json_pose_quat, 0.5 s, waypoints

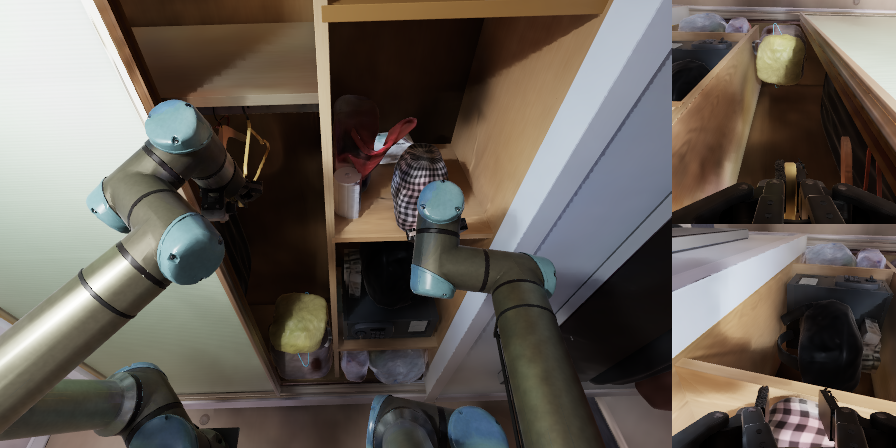R 426 -296 1325, 48 -24 -85, 0 96 -27, 43. L 433 168 1463, 48 0 -88, 0 100 -1, 9. Camera -122 -42 1962, 69 0 -73, -3 -100 -2
{"right": {"position": [0.426, -0.296, 1.325], "rotation": [0.245, -0.032, 0.960, -0.132], "gripper": 0.043}, "left": {"position": [0.433, 0.168, 1.463], "rotation": [0.245, 0.000, 0.970, -0.003], "gripper": 0.009}}

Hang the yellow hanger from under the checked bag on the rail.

{"right": {"rotation": [0.245, -0.032, 0.960, -0.133]}, "left": {"position": [0.496, 0.167, 1.458], "rotation": [0.246, 0.000, 0.969, -0.003], "gripper": 0.000}}
